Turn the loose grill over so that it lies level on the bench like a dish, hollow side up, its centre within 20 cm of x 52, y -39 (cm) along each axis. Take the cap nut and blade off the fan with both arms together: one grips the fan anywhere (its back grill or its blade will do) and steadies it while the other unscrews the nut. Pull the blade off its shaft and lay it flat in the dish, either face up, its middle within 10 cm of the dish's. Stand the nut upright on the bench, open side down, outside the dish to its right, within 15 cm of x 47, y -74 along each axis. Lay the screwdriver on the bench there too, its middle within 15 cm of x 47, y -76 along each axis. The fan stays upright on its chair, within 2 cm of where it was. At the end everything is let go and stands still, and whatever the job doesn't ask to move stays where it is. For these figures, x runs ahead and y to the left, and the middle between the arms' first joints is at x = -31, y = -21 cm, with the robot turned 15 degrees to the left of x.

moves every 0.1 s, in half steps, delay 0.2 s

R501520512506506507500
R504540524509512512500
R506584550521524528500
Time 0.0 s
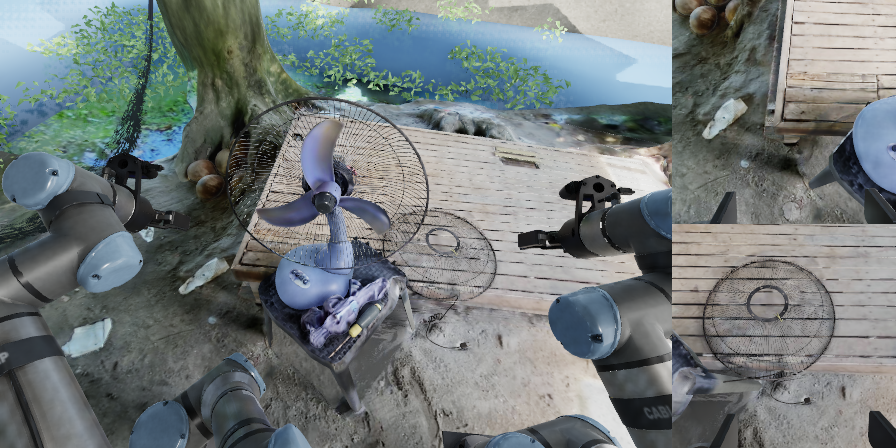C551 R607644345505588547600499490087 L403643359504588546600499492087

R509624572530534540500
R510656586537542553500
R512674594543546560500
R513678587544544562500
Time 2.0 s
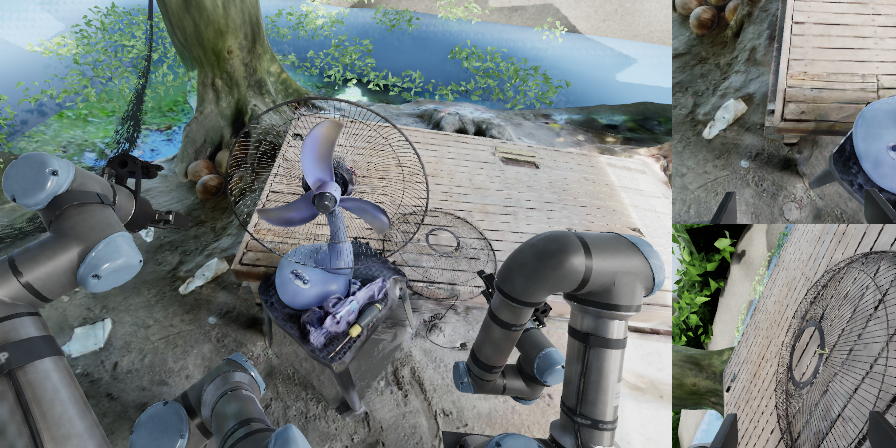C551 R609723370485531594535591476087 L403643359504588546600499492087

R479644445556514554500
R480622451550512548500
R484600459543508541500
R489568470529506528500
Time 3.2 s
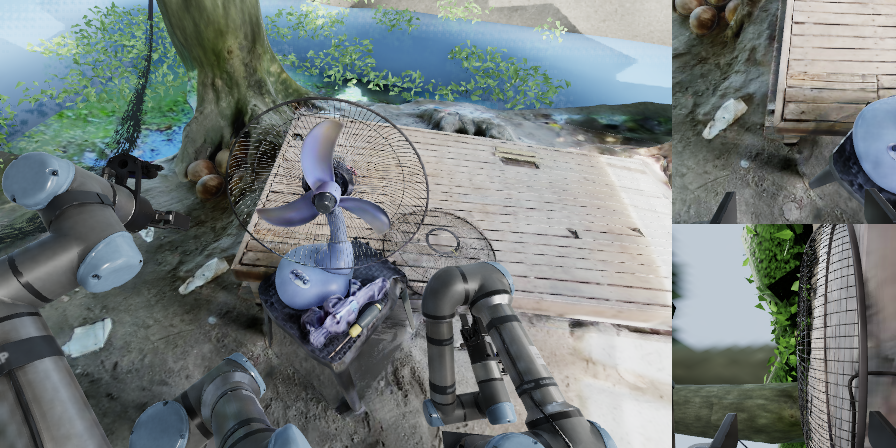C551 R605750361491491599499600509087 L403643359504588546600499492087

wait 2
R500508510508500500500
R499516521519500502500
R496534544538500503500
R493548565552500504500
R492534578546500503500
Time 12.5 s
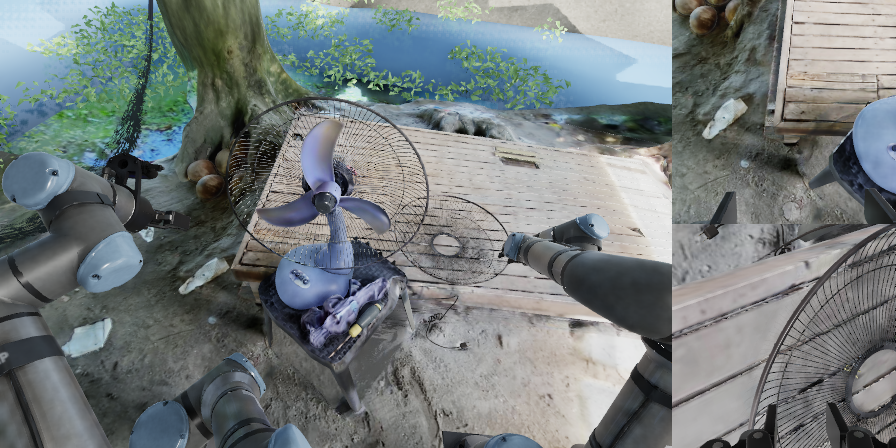C551 R643739399473592527416463540037 L403643359504588546600499492087

R304438385485512481505
R301444383486510483505
R301452381488510482506
R301456381489508482506
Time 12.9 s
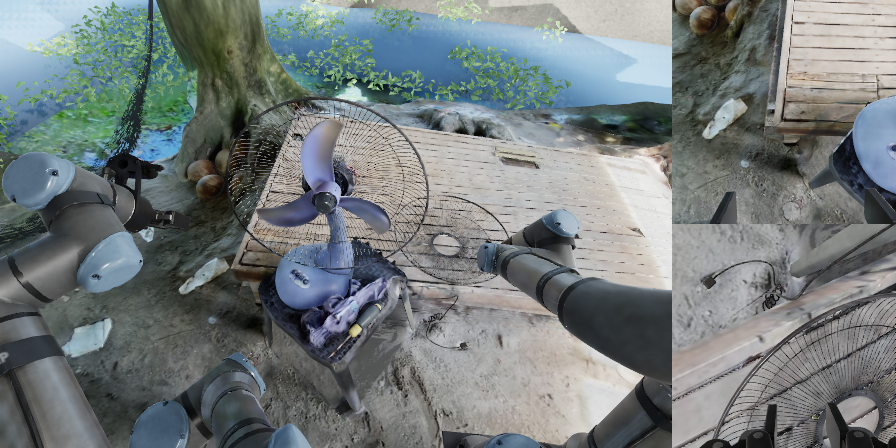C551 R620729386484596521416475548037 L403643359504588546600499492087

R301458381491508480500
R303462381495508479500
R302462379497506478500
R302464379501504479500
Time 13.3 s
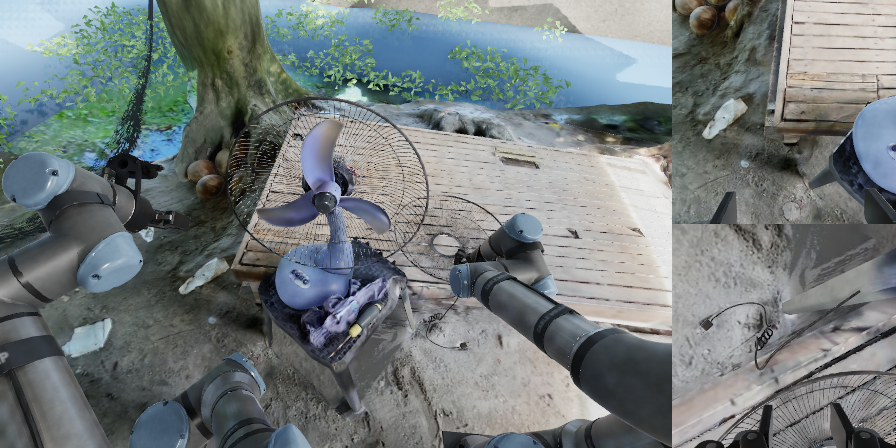C551 R595724372492598516416484552043 L403643359504588546600499492087

R302466379504500481500
R304466378505498485500
R303464381505498485500
R301460383505498486500
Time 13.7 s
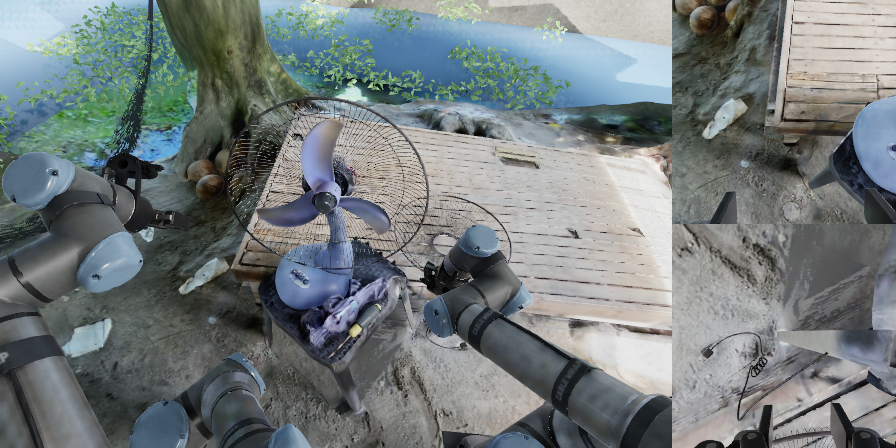C551 R571719358501599516416492554043 L403643359504588546600499492087

R300452394506506484500
R296444403508516482500
R297436423513528478500
R298434439519540477500
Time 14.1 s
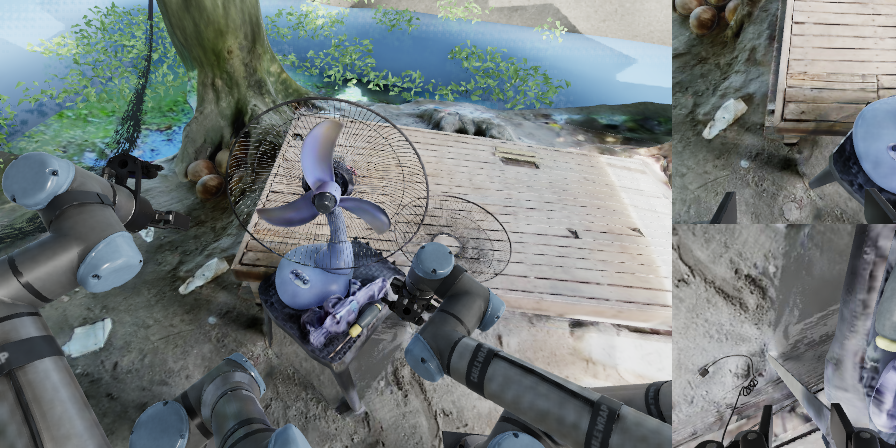C551 R547715344507598517416497554043 L403643359504588546600499492087

R334458462520538479500
R368482480518536481500
R414496492514524488500
R448504498510516491500
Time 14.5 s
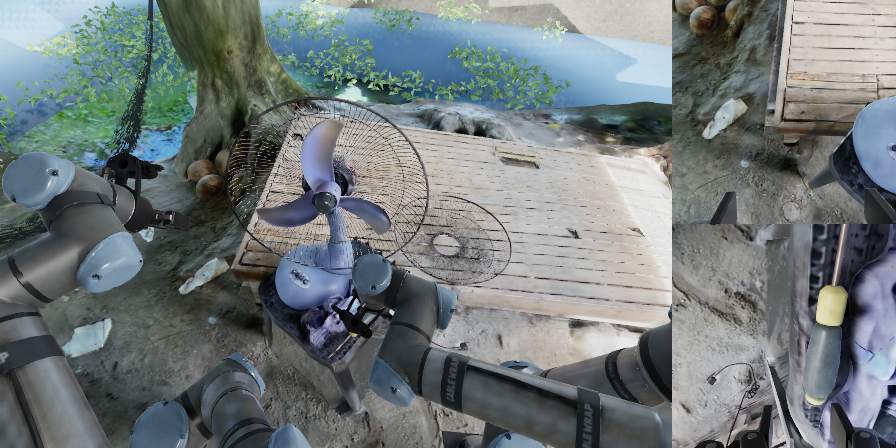C551 R524708337518596521424500565043 L403643359504588546600499492087

R473504500505508497500
R488502501
R494500499
hold
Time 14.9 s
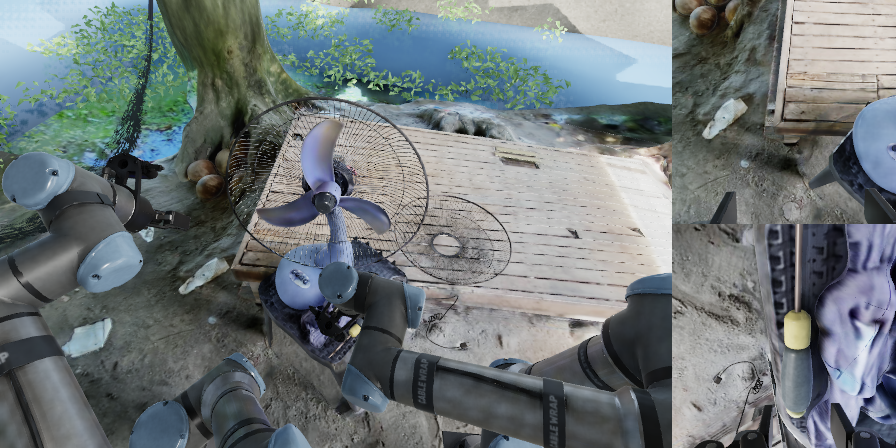C551 R516708336524594523430500571043 L403643359504588546600499492087

hold
hold
hold
hold
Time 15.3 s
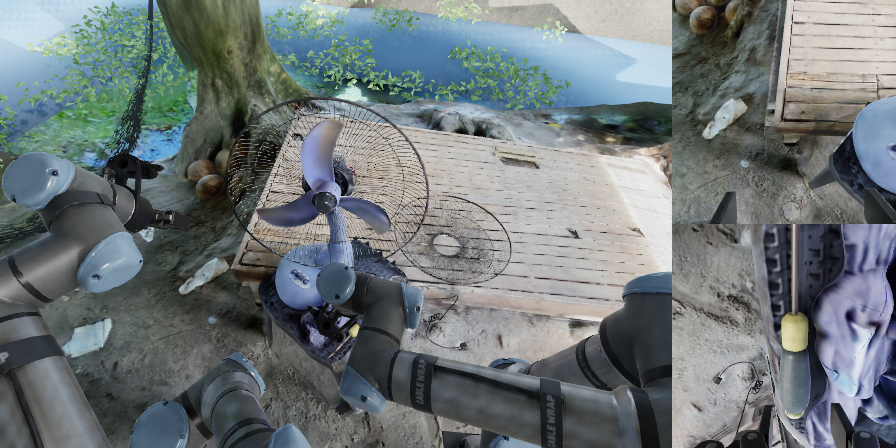C551 R515708336524594524430500572043 L403643359504588546600499492087

hold
R505514503
R508528506
R515554513
R523580517502500500500
R525588519
R526590521
R523582519
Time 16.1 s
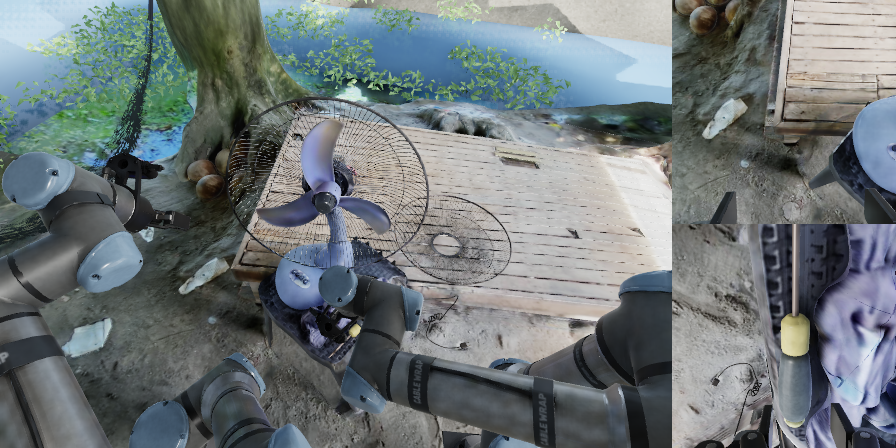C551 R516713337524594524430500571043 L403643359504588546600499492087

R523574517
R518558514
R515544511
R510530508
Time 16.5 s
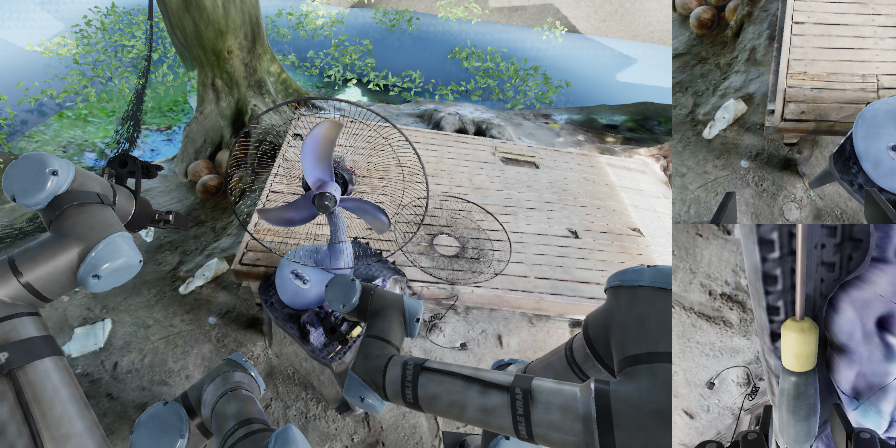C551 R519723339524594525430499571043 L403643359504588546600499492087

R507518504
R505510503
R502506501
R502504501
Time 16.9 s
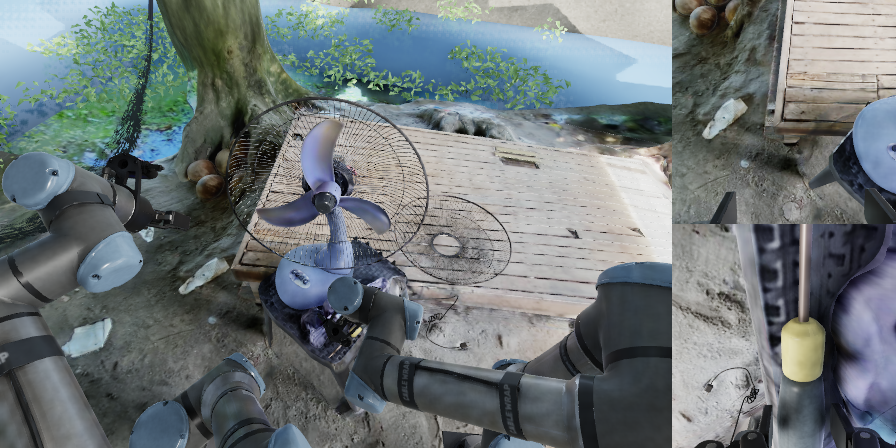C551 R520727340524594525430499571043 L403643359504588546600499492087

hold
hold
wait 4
R500498498500500500474
R500498498500500500474
